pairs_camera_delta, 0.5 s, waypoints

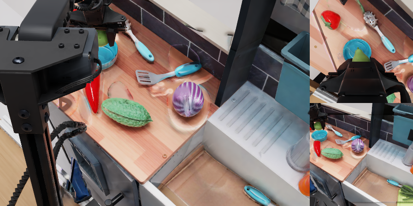R -97 -117 697, 2 41 91, 99 8 -6, 36. Camera 608, 0 -52 -85

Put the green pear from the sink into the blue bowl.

position x=-6 y=+0 z=+14 rotation rx=+0.4 ry=-1.4 rz=-1.4 grip=-36
